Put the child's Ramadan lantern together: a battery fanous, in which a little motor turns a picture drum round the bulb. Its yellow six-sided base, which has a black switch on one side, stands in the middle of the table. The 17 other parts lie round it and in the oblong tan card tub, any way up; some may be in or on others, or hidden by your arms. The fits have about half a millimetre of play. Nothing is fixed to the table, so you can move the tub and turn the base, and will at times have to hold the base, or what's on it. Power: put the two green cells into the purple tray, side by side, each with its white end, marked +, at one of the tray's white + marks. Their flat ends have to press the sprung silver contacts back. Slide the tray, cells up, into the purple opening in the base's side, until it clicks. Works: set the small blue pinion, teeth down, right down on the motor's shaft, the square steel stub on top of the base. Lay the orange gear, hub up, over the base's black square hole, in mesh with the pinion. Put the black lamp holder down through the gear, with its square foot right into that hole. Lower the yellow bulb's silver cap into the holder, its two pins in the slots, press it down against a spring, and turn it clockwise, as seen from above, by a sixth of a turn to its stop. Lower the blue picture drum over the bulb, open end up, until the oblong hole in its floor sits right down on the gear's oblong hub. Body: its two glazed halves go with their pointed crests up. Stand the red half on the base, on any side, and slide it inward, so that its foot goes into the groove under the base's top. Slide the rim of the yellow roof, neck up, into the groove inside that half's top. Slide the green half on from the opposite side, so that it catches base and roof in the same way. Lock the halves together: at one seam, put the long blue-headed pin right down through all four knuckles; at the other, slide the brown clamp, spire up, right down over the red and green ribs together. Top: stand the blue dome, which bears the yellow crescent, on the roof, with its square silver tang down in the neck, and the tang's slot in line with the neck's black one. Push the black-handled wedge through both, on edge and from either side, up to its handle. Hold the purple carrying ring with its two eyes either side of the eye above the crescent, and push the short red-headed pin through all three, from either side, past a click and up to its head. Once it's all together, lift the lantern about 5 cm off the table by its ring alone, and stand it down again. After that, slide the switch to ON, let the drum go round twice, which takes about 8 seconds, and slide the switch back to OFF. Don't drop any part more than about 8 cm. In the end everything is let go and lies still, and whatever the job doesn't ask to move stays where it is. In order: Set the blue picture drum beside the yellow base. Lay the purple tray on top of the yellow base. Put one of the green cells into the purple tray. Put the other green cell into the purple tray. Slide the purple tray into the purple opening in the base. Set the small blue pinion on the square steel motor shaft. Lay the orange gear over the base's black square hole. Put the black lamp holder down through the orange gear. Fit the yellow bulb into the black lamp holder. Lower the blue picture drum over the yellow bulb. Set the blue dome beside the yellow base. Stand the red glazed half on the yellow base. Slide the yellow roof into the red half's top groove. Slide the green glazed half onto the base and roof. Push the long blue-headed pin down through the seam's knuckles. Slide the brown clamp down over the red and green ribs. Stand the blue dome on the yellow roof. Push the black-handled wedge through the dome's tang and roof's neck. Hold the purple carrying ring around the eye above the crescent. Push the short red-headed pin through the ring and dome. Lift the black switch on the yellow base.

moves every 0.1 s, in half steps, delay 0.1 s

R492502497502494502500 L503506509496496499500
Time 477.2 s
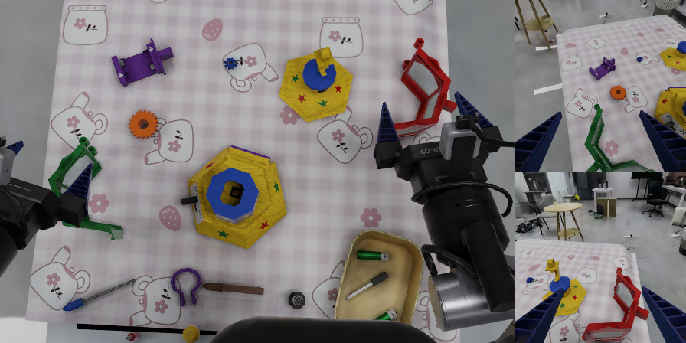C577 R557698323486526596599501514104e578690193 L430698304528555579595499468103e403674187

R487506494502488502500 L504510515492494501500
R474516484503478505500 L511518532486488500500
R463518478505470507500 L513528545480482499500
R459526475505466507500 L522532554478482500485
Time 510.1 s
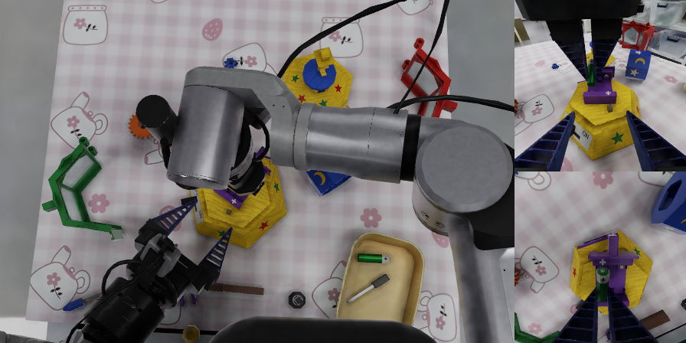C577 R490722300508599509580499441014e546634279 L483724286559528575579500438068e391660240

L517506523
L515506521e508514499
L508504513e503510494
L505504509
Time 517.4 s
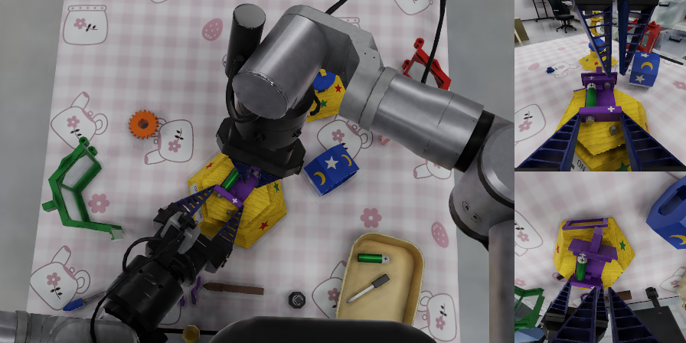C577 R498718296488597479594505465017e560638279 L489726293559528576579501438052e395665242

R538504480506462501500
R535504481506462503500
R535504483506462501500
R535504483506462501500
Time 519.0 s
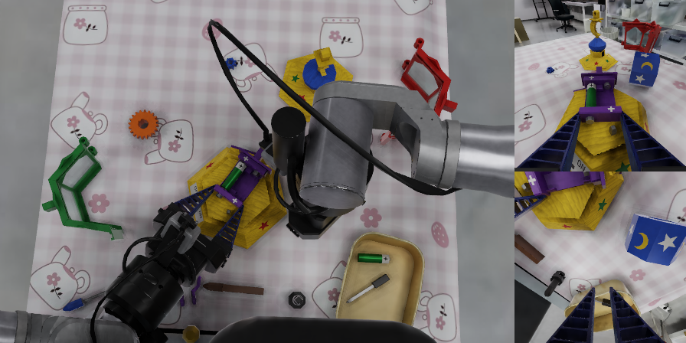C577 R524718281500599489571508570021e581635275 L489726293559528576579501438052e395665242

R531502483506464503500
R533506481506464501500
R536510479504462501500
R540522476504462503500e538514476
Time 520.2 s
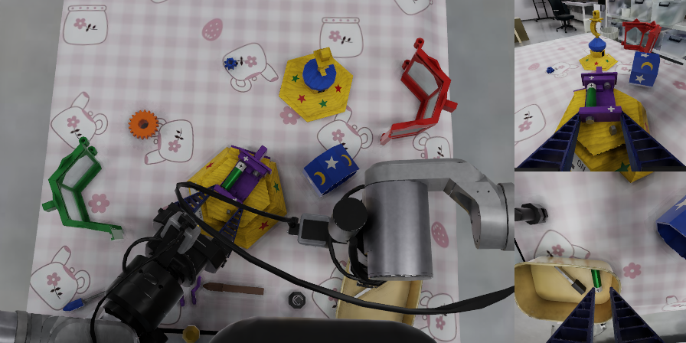C577 R541726272500600498517502598021e598637265 L489726293559528576579501438052e395665242

R509510493500494500500
R511510496500494500500
R513512494500492500500
R511510496502494500500
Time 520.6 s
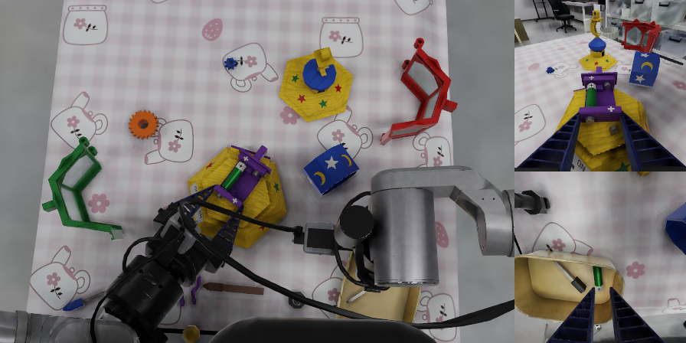C577 R543728271500600499511501599021e600637264 L489726293559528576579501438052e395665242

R505506495
R503502496
hold
hold
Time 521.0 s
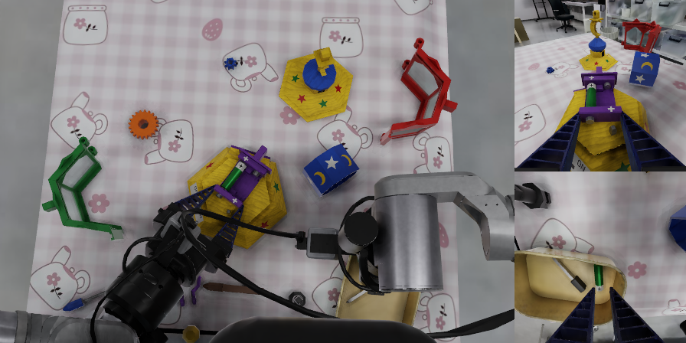C577 R544729270500600499509501600021e600638263 L489726293559528576579501438052e395665242

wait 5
R500510498500498500508
R499518494500496500508
R499526492500496500509
R499528494500498500505
R501526494
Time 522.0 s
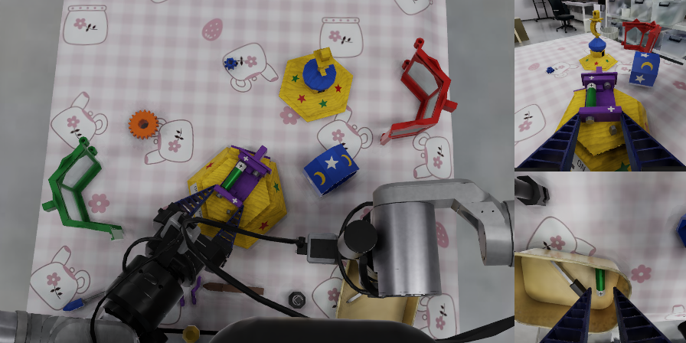C577 R544733269500600500507500600031e600639262 L489726293559528576579501438052e395665242

R500518498500498500500
R500514500
R498514500
R498516498
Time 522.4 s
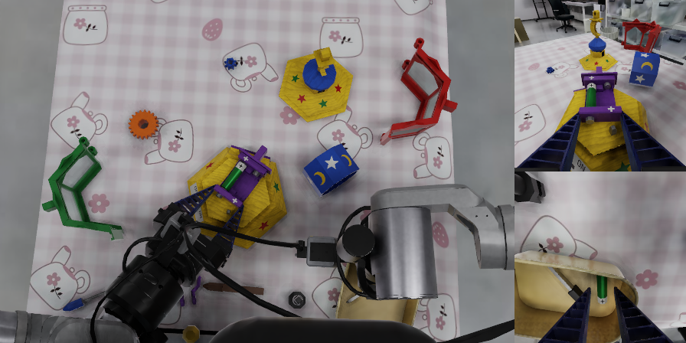C577 R544736269500600500507500600032e600642262 L489726293559528576579501438052e395665242

R500516500
R500508500
R500506500
R498506500
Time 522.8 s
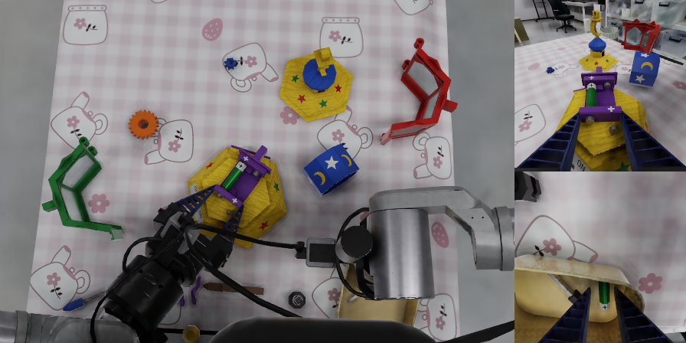C577 R544739269500600500506500600032e600643262 L489726293559528576579501438052e395665242

R498506500
hold
R500500502500500500467
R500500502500500500467
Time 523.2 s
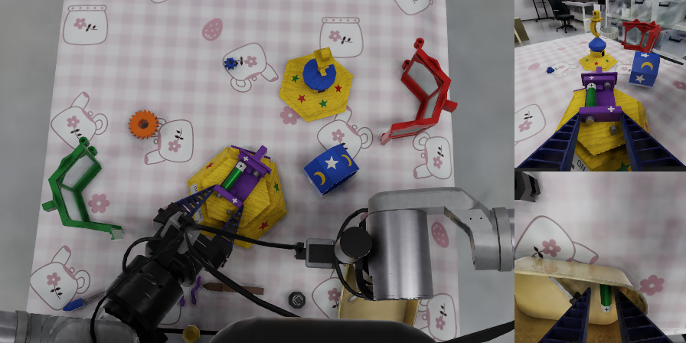C577 R544740269500600500506500600026e599644262 L489726293559528576579501438052e395665242

R500500502500500500481
R500500502500500500486
R498500502500500500486
R500500500500500500486
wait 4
R500492500
R500484500
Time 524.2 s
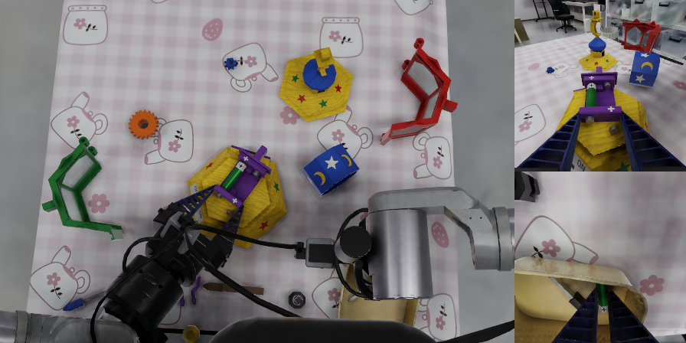C577 R544739268500600500506500600014e600643262 L489726293559528576579501438052e395665242

R495464503
R495448503500504500490
R484430512498514500490
R475420514496520497490
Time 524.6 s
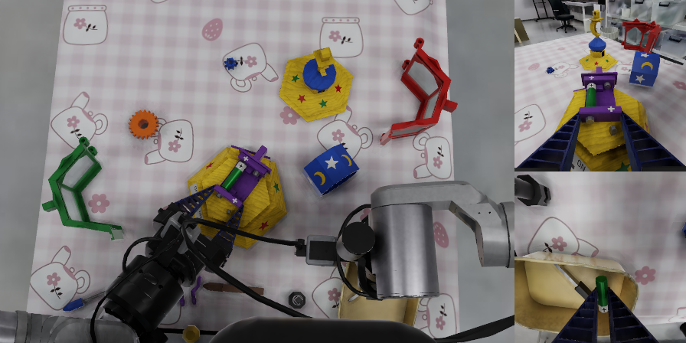C577 R544731268500600498510502599014e599639263 L489726293559528576579501438052e395665242

R463410527496528497490
R459404528492534497490
R459420530494536497490
R461438528494536497490
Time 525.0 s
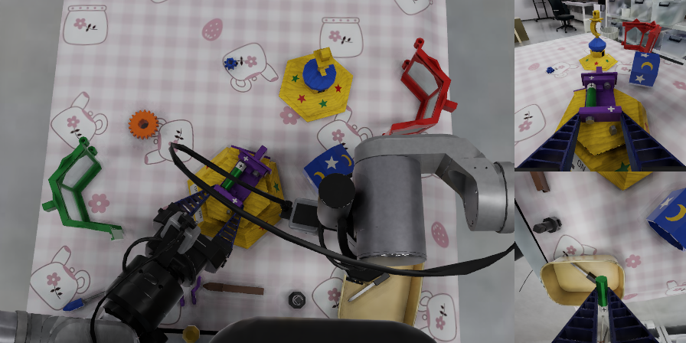C577 R537713272502600493532506594014e594632269 L489726293559528576579501438052e395665242

R468466521493536495490
R470486522493536495490
R473496514490536496490
R475498516490536496490
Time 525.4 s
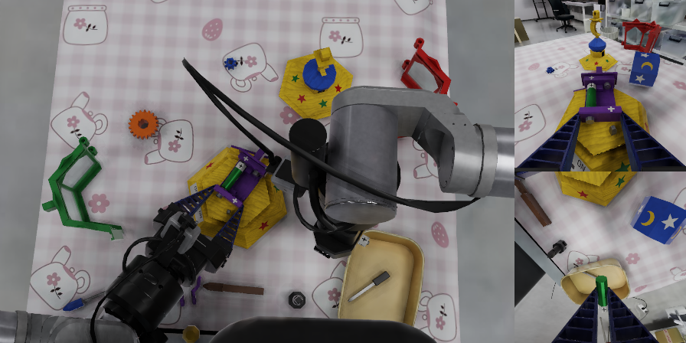C577 R530707276502599486557510582014e586630273 L489726293559528576579501438052e395665242

R473498516491536494490
R473498516491538494490e470490513
R473498514491538494490e474488510
R477498517493536495490
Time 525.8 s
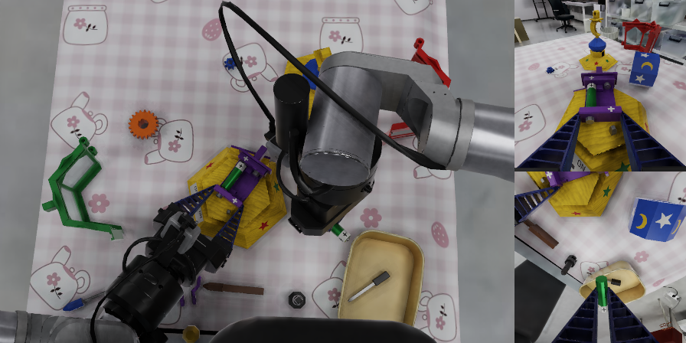C577 R525707279501598479578513562014e580630275 L489726293559528576579501438052e395665242

R473500514492536497490
R473500514490538496490
R471498514490536496490
R473498516491536494490
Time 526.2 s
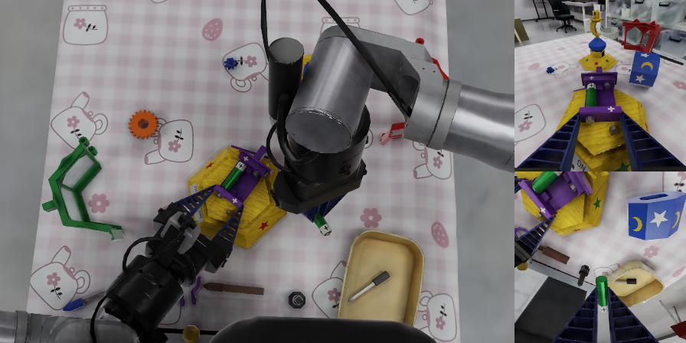C577 R520707282498596473591513540014e576630277 L489726293559528576579501438052e395665242

R473498516491536494490
R473498514490538496490
R473498514490538496490
R471500516490536496490
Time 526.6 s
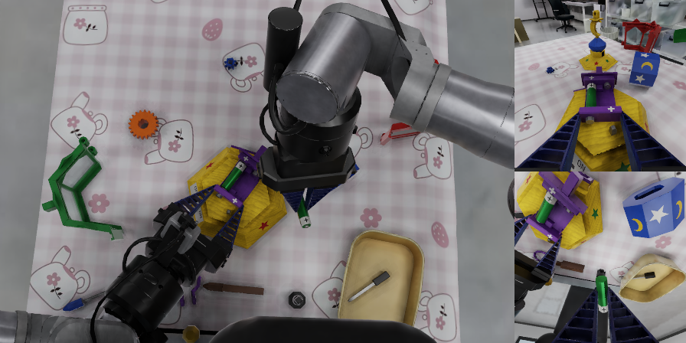C577 R514707285493595468599511513014e572632278 L489726293559528576579501438052e395665242

R471500514490536496490
R471498514490538496490e483496503
R471500516490538496490e483498503
R473502516493536495490
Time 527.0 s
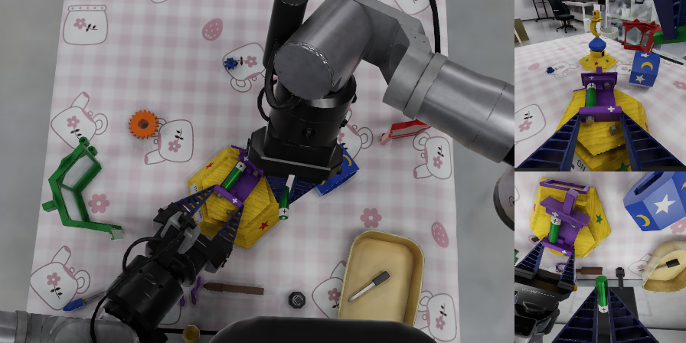C577 R508707288486592464598509484014e568632279 L489726293559528576579501438052e395665242

R469514515491536494490
R465528517490536496490
R467538517490534496490
R471536516492528497490
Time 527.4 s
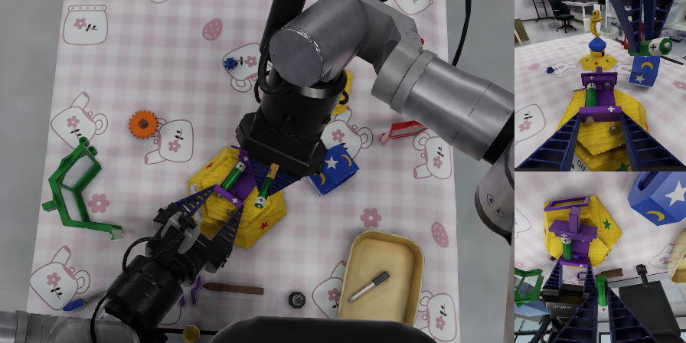C577 R502710292480591464590503457014e564635279 L489726293559528576579501438052e395665242

R474530512494522497490
R487516506496512499490
R491516503496508499490
R489518504496510499490
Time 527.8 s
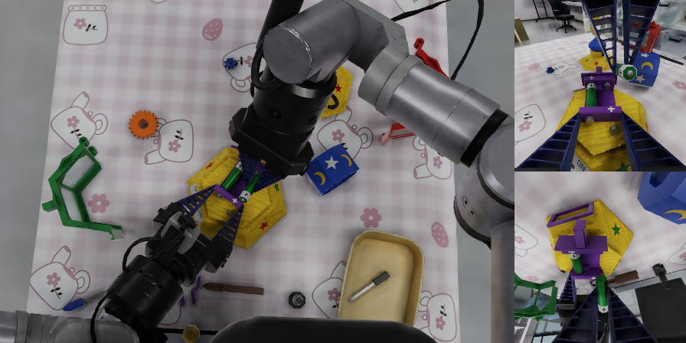C577 R497716295475590464582500443014e560639279 L489726293559528576579501438052e395665242

R488518502498508500490
R491514503498508500490
R493514503498506498490
R496510501498504498490
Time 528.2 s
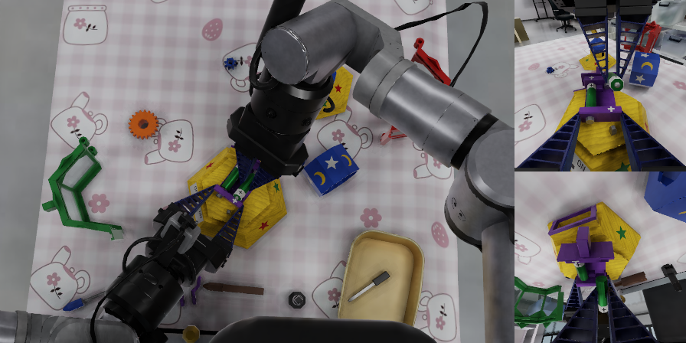C577 R495719296473589464579499439014e558641278 L489726293559528576579501438052e395665242

R496510501
R498514502498502500490
R498512500
R500506498
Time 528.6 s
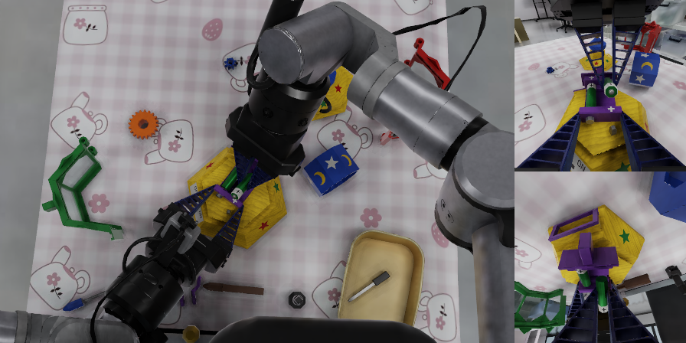C577 R494722296473589464577498437014e555642278 L489726293559528576579501438052e395665242

hold
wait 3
R500506500
R500514500
R504518503502502498490
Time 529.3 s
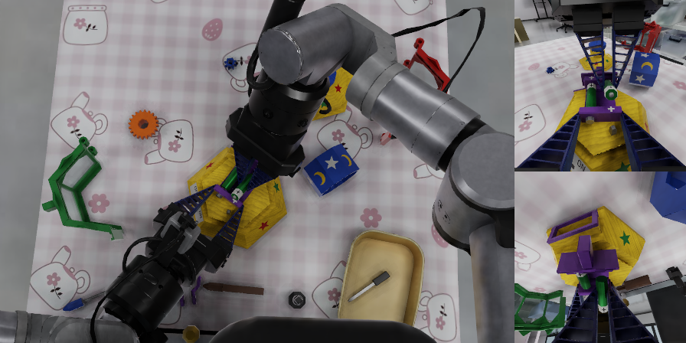C577 R494722296473589464577497437014e555643278 L489726293559528576579501438052e395665242

R505516505
R505508505502500498490
R503506507509500491490
R503506507518500487490
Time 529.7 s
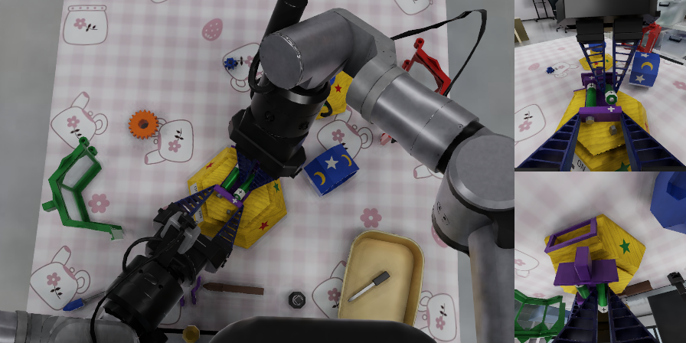C577 R495726297475591466577497436014e555643278 L489726293559528576579501438052e395665242

R505506507523498483490
R504508503525498482490
R504508501527498482490
R502508500525496482490
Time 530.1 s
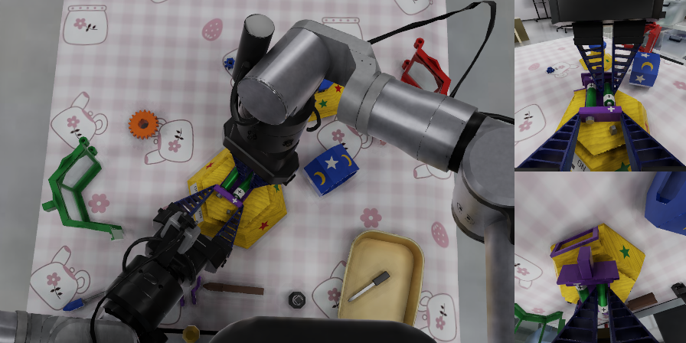C577 R496727298486597482576498435014e558638279 L489726293559528576579501438052e395665242

R502508498521496483490
R502508498518498487490
R500508498509498493490
R500506498
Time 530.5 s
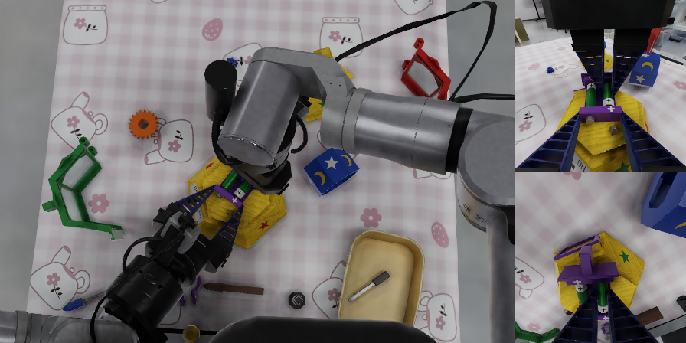C577 R496727299496600496576500435014e556634280 L489726293559528576579501438052e395665242

R500506498
R501506496
R501506496
R500506498
R500506498
R500506498
R500506498
R501506496
R501506496
R500506498
R500506498
R500506498500500500514
R500506498
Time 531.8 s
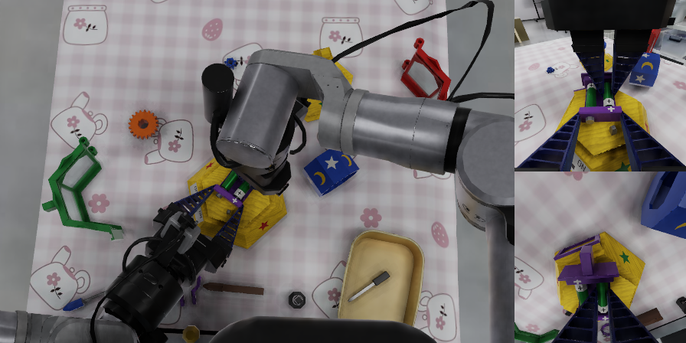C577 R496728299497600496576500436015e556633280 L489726293559528576579501438052e395665242

R500504498
R498502498500500500493
R498502498500500500492
R500502498500500500495
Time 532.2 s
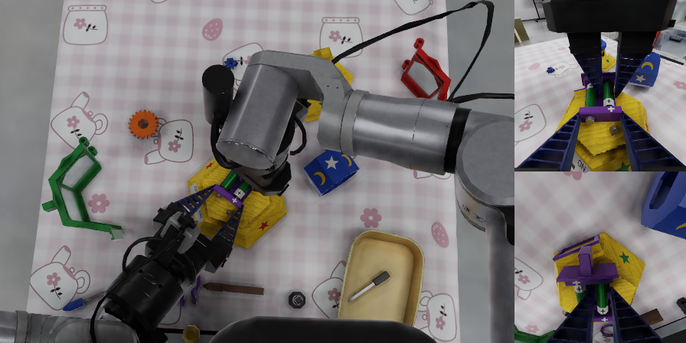C577 R496728298497600496576500436022e556633280 L489726293559528576579501438052e395665242

hold
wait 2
R500496498
R500490500
R500482500
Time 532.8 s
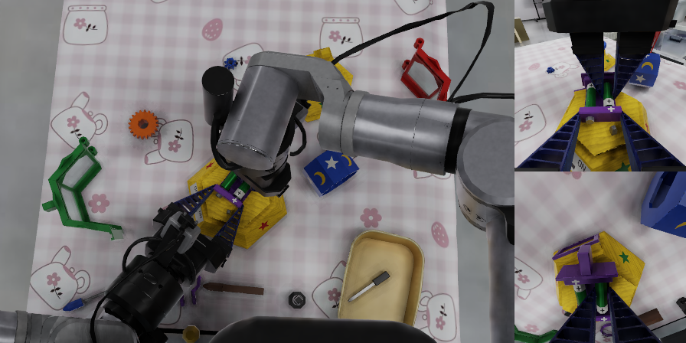C577 R496728298497600496577500436018e556633280 L489726293559528576579501438052e395665242

R500474502
R491478503500496500500
R483484503500494500500
R477490502500494502500
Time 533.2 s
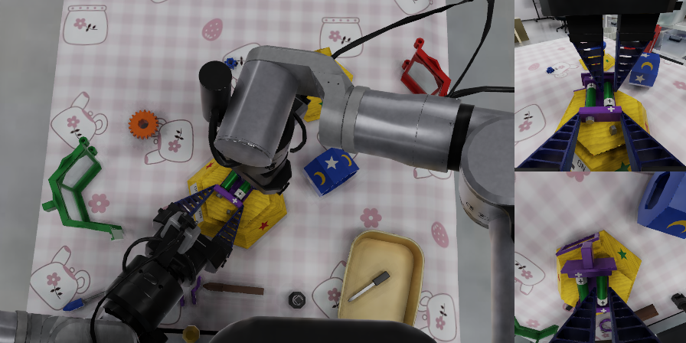C577 R496725298498600496577500437018e556631280 L489726293559528576579501438052e395665242

R477494502502492502500
R486502502
R489506502
R496508501
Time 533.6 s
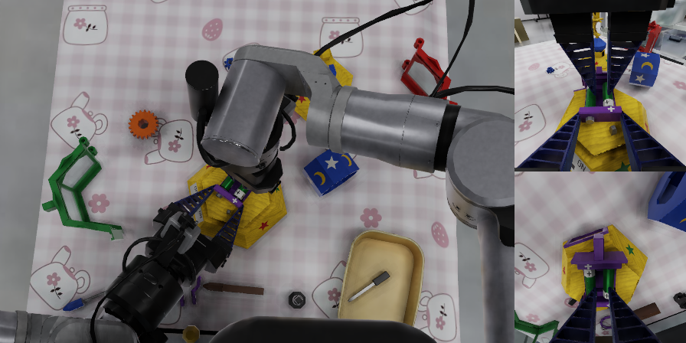C577 R493724298497600496580500440018e553632280 L489726293559528576579501438052e395665242

R496508501
R496508501
R496508501
R498494502
R498480502
R498468502
R497462504
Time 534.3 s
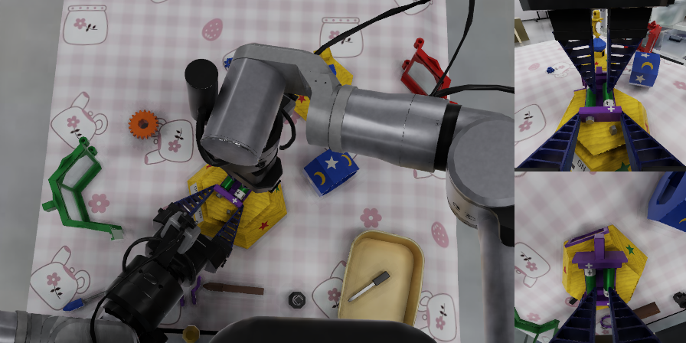C577 R493723298497600497580500440018e553631280 L489726293559528576579501438052e395665242

R498476502
R496490501
R498496500
R498496500
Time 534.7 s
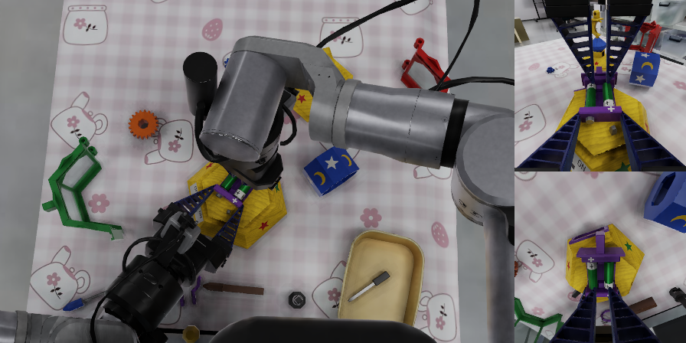C577 R493719299497600497580500440018e554629280 L489726293559528576579501438052e395665242

R498496500
R498496500
R498496502
R498496502
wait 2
L500500500500500500514
L500500500500500500511
L500500500500500500509
hold
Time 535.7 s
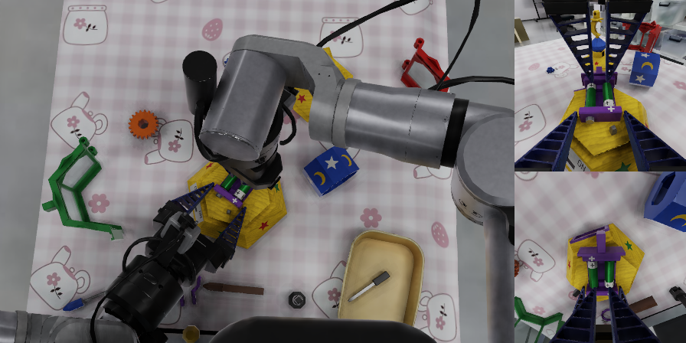C577 R492718299497600497580501440018e554629280 L489726293559528576579501438062e395664242

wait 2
L497498495
L493496491
L485494481
L483494477
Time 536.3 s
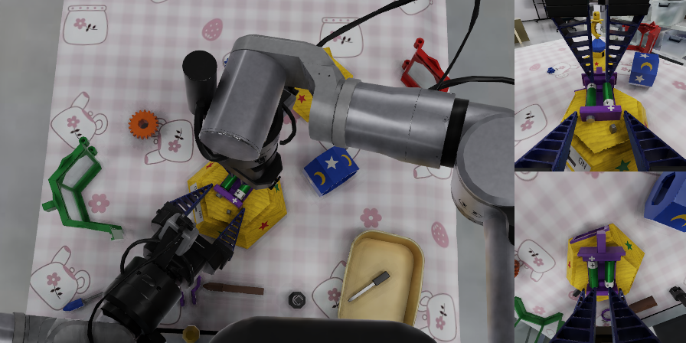C577 R492718299497600497580501440018e554629280 L488725292559528576579501438062e394664242

L485496479
L488496484
L490496486
L492498489
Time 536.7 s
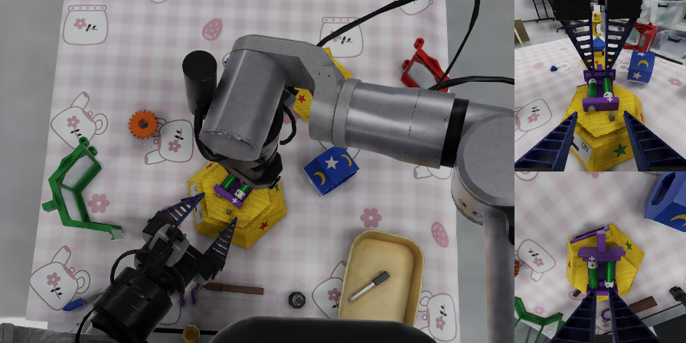C577 R492718299497600497580501440018e554629280 L485724289559528576579501438062e392662240

L492498489
L491498491
L493498491
L493498491
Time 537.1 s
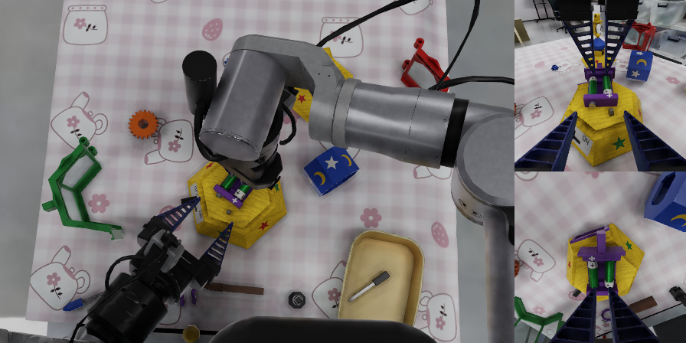C577 R492718299497600497580501440018e554629280 L484724287559528576579501438062e391661239

L495498491
L497500495
hold
hold
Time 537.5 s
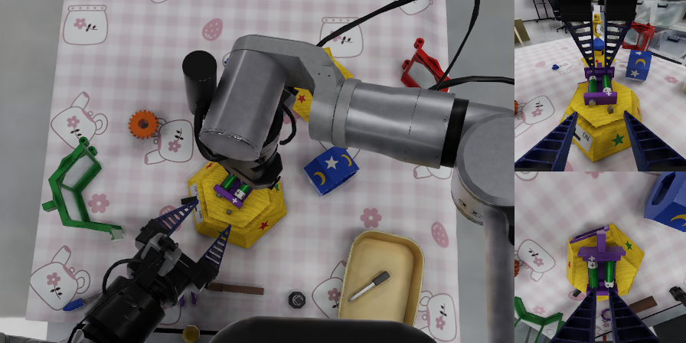C577 R492718299497600497580501440018e553628280 L483723286559528576579501438062e390660238

hold
R504500503503500496500 L485494479
R505500507507500493500 L470486461
R510502514516500488500 L467488456
R512502512518500487500 L473490463
R511500510516498488500 L480490471e483486469
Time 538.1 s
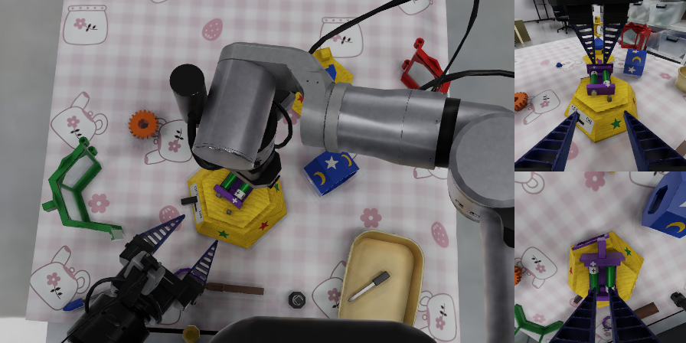C577 R494718301503600504580500439018e552627280 L478721279559528576579501438062e387657234

R507500507509498491500 L488494484e488492474
R511500510514498488508 L496498497
R514500516521500483508
R512500512518498487506
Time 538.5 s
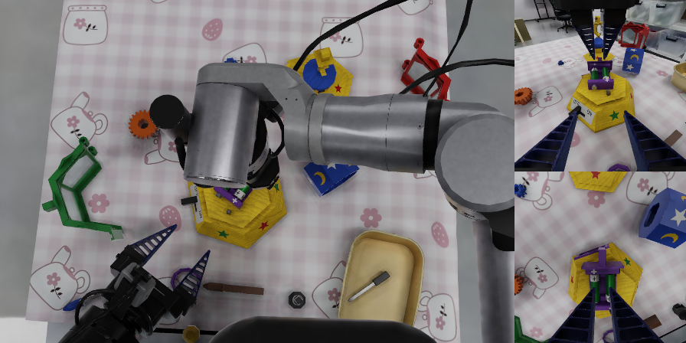C577 R495718303511598515580500440022e548624279 L475720276559528576579501438062e385655230

R510502512514498488505
R510502512514500490500
R509500509513500492500
R511500510512500490500
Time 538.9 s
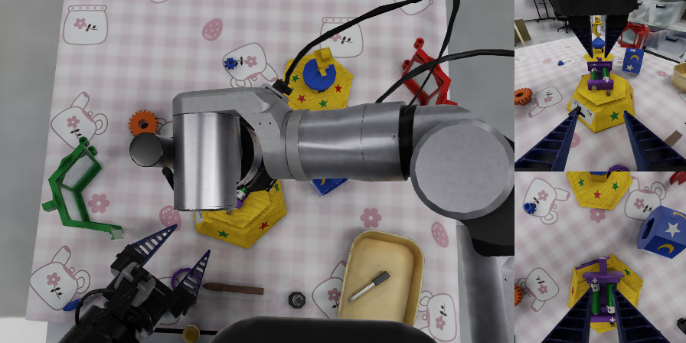C577 R497718305518595525580501440028e544622279 L475720276559528576579501438062e385655230

R507502505508500491500
R507500507507500493500
R508498511511500494500
R505500507507500495500
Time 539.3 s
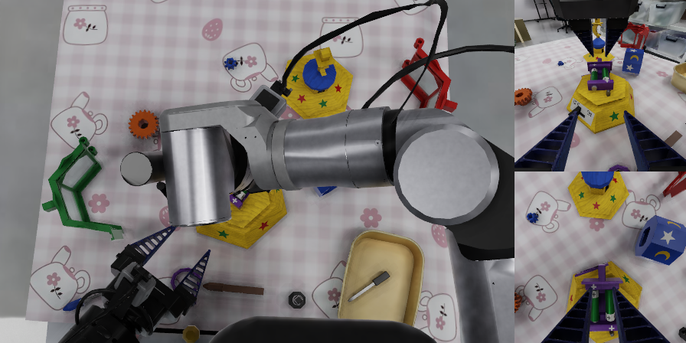C577 R498718307524592532580500440028e541622278 L476720276559528576579501438062e385655230

Re502510500
Re506510503
hold
hold
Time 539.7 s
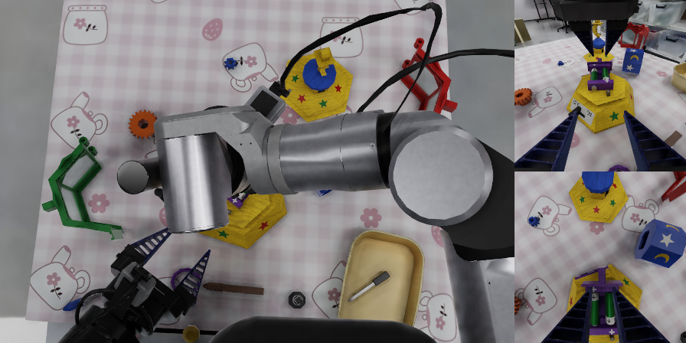C577 R499718307525591534580500440028e540623278 L476720276559528576579501438062e385655230

hold
R503508505
R505516507
R509526509
R509528508
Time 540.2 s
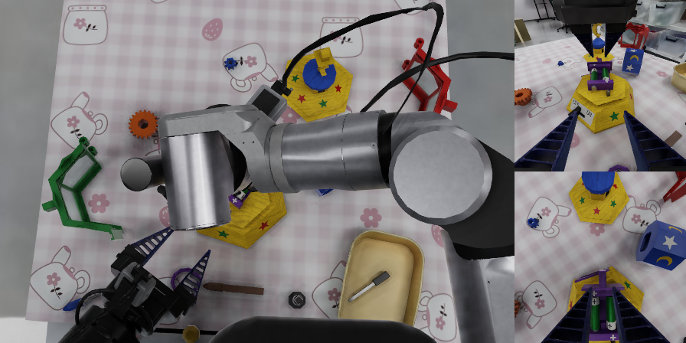C577 R499719308525591534580500440028e541624278 L476720276559528576579501438062e385655230

R507524505
R503518505
R503516505
R503514505
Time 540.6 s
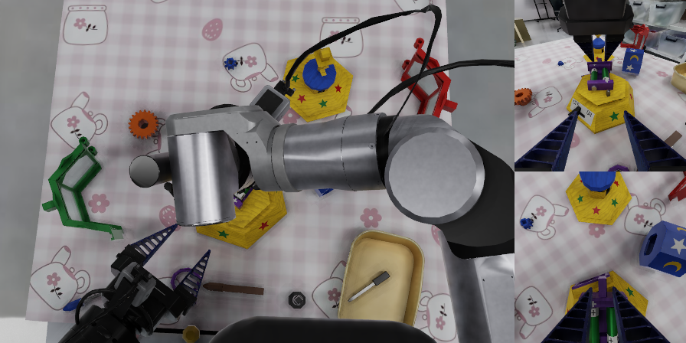C577 R501724310525591534580500440028e541627278 L476720276559528576579501438062e385655230

R504514503
R503514505e508520501
R504514503e508520501
R502510498
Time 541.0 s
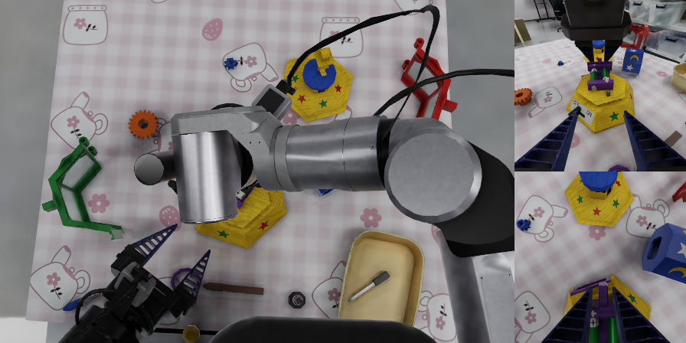C577 R501726311526590534580500440028e541629278 L476720276559528576579501438062e385655230

R500504500
hold
R500502500500498500471
R498502500500498500471
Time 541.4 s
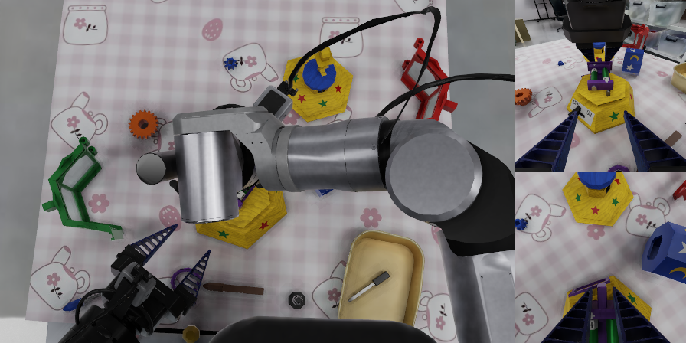C577 R502727311525591534580500440022e542631278 L476720276559528576579501438062e385655230

R500502500500500500484
R500502500500500500489
R500502500500500500489
R500502500500500500489
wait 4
R500494498 L502506498498502502500
R500486498 L505514495495504503500
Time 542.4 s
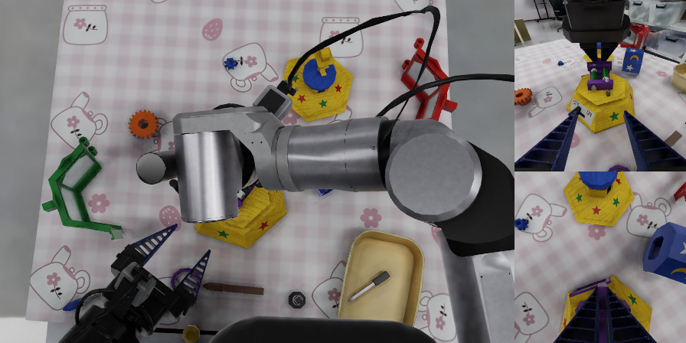C577 R501727311525591534580500440011e542630278 L476720276559529575579500438062e385655230

R502476514500496500490 L507520493493508507484
R503470531500492502490 L509526491491510509484
R508476552502488502490 L507522493492510509473
R510486566502482500490 L507520493493510507481
